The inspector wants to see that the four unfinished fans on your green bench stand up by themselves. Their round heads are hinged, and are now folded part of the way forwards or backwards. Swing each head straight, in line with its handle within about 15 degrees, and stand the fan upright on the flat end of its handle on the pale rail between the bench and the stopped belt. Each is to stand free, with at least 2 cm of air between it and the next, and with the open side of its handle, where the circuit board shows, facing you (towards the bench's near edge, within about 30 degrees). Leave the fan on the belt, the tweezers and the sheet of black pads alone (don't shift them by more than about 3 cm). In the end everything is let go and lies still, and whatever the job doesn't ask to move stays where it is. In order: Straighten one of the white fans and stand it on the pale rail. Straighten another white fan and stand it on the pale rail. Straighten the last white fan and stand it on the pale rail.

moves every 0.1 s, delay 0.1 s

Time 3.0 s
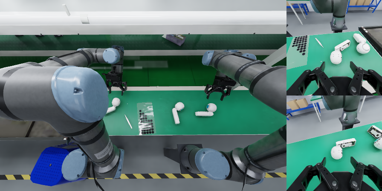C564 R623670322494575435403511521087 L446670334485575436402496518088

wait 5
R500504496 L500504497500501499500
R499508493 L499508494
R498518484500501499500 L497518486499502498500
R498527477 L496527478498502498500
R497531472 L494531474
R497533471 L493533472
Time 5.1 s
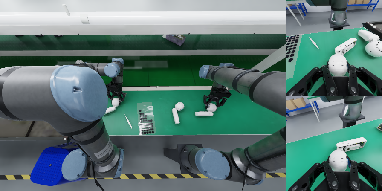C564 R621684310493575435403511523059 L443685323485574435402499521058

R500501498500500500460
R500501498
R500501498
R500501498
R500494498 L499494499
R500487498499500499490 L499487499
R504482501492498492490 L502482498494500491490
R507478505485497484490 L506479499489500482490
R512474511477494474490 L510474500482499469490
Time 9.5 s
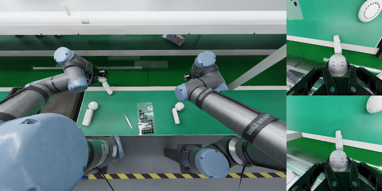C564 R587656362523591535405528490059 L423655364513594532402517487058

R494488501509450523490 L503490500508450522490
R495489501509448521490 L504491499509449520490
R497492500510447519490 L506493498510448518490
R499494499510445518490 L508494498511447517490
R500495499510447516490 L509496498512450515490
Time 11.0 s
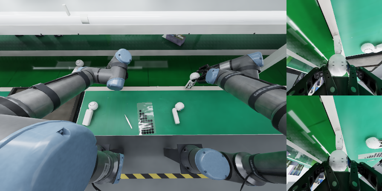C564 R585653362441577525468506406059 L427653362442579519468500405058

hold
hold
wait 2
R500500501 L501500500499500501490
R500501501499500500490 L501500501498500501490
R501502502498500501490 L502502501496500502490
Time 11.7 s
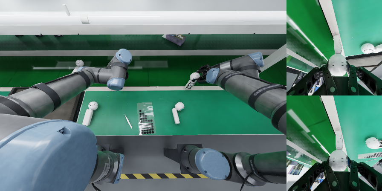C564 R586653362441577525468506405059 L427653363442579519469500405058

R502504503497500502490 L502503502495500502490
R502505503497500502490 L502505502495500502490
R502506503497500502490 L502506502496500502490
R501505502 L501505501497500501490
R501505501 L501505501
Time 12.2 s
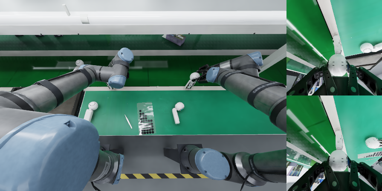C564 R586654363440576523468503405059 L428654363440579516469495405058

R500503500 L500503501
R500502500 L500502500
R500501500500500500529 L500502500500500500530
R500501500500500500529 L500501500500500500530
R500501500500500500529 L500501500500500500530
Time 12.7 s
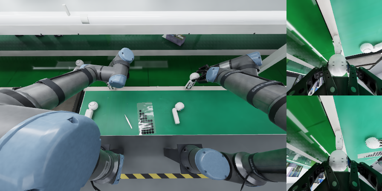C564 R586655363439576522468502405059 L428655363440578515469494405058

R500500500500500500529 L500501500500500500530
R503497499500500500526 L502499499500500500525
R506493498500500500510 L505498498500500500508
R514483495 L511494496
R521473492 L517490494
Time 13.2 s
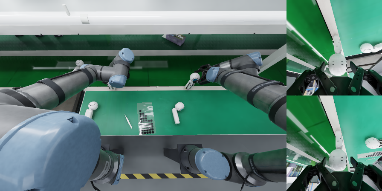C564 R587655363439576522468502405087 L428655363440578515469494405088

R522468489507492496500 L526485492
R520465486514483492500 L532481490
R510470480520469485500 L534477480507493494500
R501475475524457479500 L534473470513487489500
R489483467524444475500 L523476455517476482500
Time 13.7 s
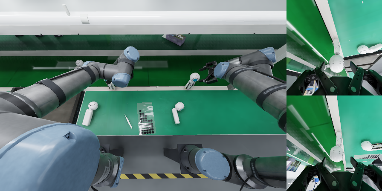C564 R592646359441578521481512403087 L436651360440579515471496404088

R480490461522435472500 L512481443519468477500
R472497455518427471500 L494491435517461475500
R467503452514423471500 L480499431514456474500
R464508450511419472500 L467508430509454476500
R462512449508417474500 L459514431506453478500
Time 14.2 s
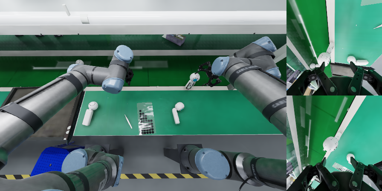C564 R584644346459591502558527423087 L437646342456589511510517402088

R461517449505416476500 L453519434502453481500
R461520449503415478500 L450522436500453483500
R462523451503414480500 L447524439498453486500
R464525453502413482500 L446526441497453488500
R466528456502411484500 L445527442496453490500
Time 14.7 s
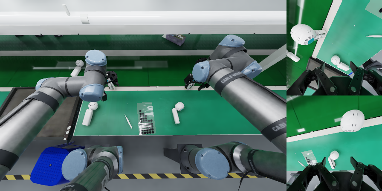C564 R573649333487598484599512490087 L424651325470595496554514417088

R468530459502411486500 L444529444495453491500
R472533463503411489500 L446529447495455493500
R475535467503411491500 L448529451495457494500
R481534474503419494500 L455526458495463496500
R486533479503426496500 L461524464496468497500
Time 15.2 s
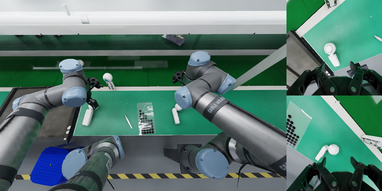C564 R563660320517598490560498580087 L406660307486597480589504454088

R491527486502443497500 L471519473496476498500
R495521490502457498500 L479516480497482499500
R497514494501472499500 L487511487498488499500
R499508497501484499500 L493507492499493500500
R500504498501491500500 L496504496500496500500
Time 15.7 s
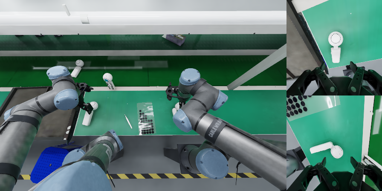C564 R561666316521598501516495599087 L398664301492596475596501473088

R500502499500496500500 L498502497
L499501498
hold
hold
hold
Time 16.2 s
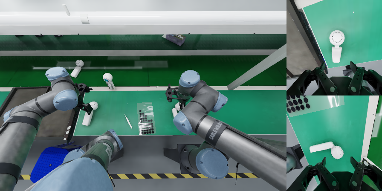C564 R561667316521598502511495599087 L398665300492596474597501476088

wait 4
R501505500 L500506499
R502510501 L499511498
R505523501501500501500 L498524494
R507534501 L497535491500501499500
R509541501 L496541489
R509544501 L496543488
R509540501 L497539489
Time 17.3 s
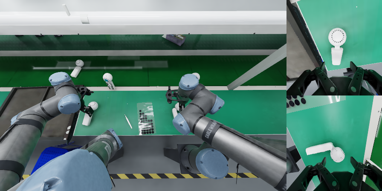C564 R562674316520598503511495599087 L397673298493596475597501475088

R508535501 L497535491
R506527501500501500460 L498527493500500500460
R504520501500501500460 L498520495500500500460
R503512500500501500460 L499513496500500500460
R502507500 L499507498
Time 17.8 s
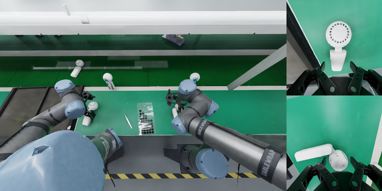C564 R564684316520598503511495599081 L396682296493597475597501475081

R501504500500500500460 L500504499499500500460
R501502500500500500460 L500502499499500500460
R501499497500500500460 L500501499499500501460
R500499498500500500460 L500500500500500501460
R500499498 L500500500500500501460
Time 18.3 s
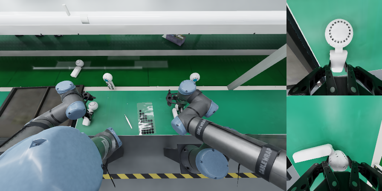C564 R565685316520598503512495599064 L396684295493596475597501475045

R500499498 L500500500500500500460
L500500500500500500460
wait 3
R500493500 L500500500498500500490
R500487500 L500501500495500501490
R490482511506510508490 L500502499490500502490
R481479522511520516490 L500502499485501503490
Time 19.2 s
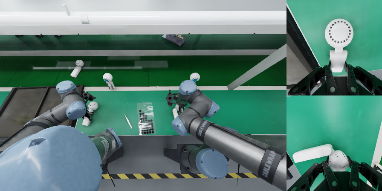C564 R565683315520598503512495599064 L396684295492596473597501475045

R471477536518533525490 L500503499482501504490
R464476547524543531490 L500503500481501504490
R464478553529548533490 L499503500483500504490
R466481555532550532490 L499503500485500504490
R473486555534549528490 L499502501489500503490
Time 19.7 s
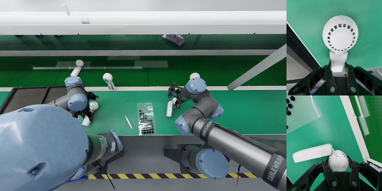C564 R555677328497597523552482584064 L396685294489589456597499475045

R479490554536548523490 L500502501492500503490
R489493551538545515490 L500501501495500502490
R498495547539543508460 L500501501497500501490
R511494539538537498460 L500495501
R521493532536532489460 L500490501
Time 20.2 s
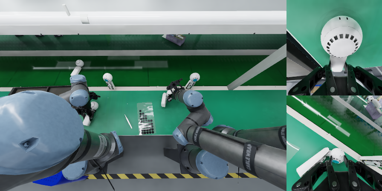C564 R551675344501581559586469540033 L396685294487585450597500475045

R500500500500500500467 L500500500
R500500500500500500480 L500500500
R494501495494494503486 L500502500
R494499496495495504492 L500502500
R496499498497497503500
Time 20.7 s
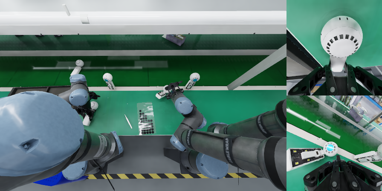C564 R553675346510575566588463528001 L396685294487585450597499475045

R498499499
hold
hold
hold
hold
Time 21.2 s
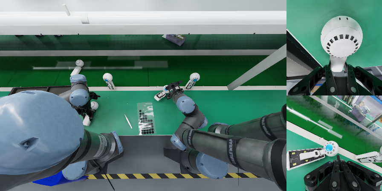C564 R552675345508576564589465531000 L396685294487585449597499475045

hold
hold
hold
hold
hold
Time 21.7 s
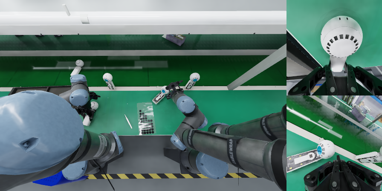C564 R552675346507576564589465531000 L396685294487585449597500475045

hold
R500494498 L500495500
R499488496 L500489501
R499475491498498498500 L499484508499509491490
R498464487496496497500 L499481515497518483490
R497467487486488489540 L499480528495531470490
R496474488476480483540 L499480539493541461490
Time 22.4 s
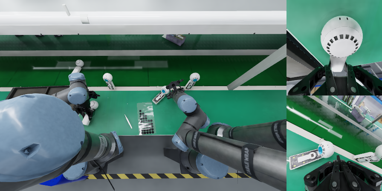C564 R552669344508577563587464534000 L396681296490585449594491466045

R495482491467475476540 L499482548492548454490
R495487493461472471540 L499484555491552449490
R494490497458472468540 L498486559491554446490
R493491499456472466540 L498488562491555445490
R490493503456475464540 L498490563492555444490
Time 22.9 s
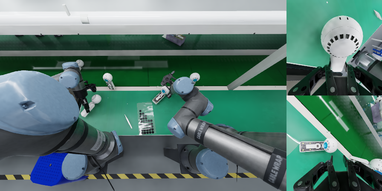C564 R550665342517591538566461564040 L396676310503582443556452433045

R488494507456478463540 L498491564492555444490
R485495511456482463539 L498493564492555443490
R483496515457486463525 L498494564492555443490
R479497519457492465512 L498495564493555443490
R477499523458498466507 L498496564493555443490
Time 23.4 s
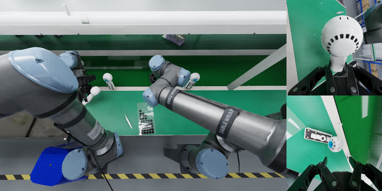C564 R546663344547588503536478590082 L395674329513572431477435428045

R473501527459506471500 L498498562493555444490
R471503529461514476500 L497500561494555444490
R471506529463522485500 L497502555494551448490
R472509528465529492500 L498503550495547452490
R478510522471532500500 L498505542496540460490
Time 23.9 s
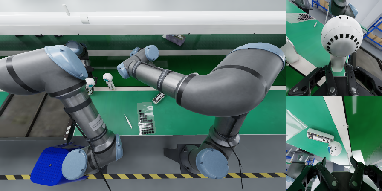C564 R537663353567563461543509590087 L394673349507559420410469469045

R483511516476532505500 L499506534497534466490
R490509510483527507500 L499506525497525475490
R494508505488521507500 L499506518498519481490
R497505502492514506500 L499505511499512488490
R498504501495508504500 L500503506499507493490
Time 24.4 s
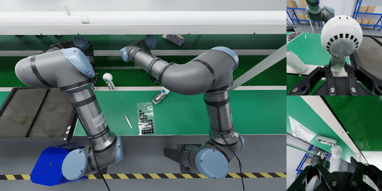C564 R533666357550555433564528571087 L393674357501556417400495496045

R499502500497504502500 L500502503500503496490
L500501502
hold
hold
hold
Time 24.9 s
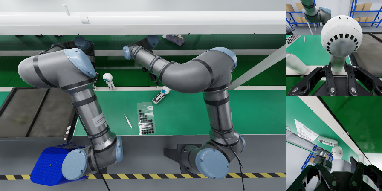C564 R533666357545554429567532567087 L393675358500556417400500500045

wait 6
R502503497 L500501500
R505506493 L500503500
R510513483501500500500 L500505500501501501490
R516518475 L500507501
R519521470 L500507500
R520523468 L501507500
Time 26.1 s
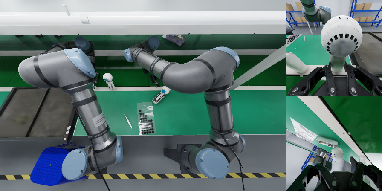C564 R535669354545554429567532567087 L393676359500556417400500500045

R519521470 L501505500
R517518474 L501505500
R513513480501500500460 L501503499
R509510485501500500460 L501502499
R506506490501500500460 L501501499500500500540
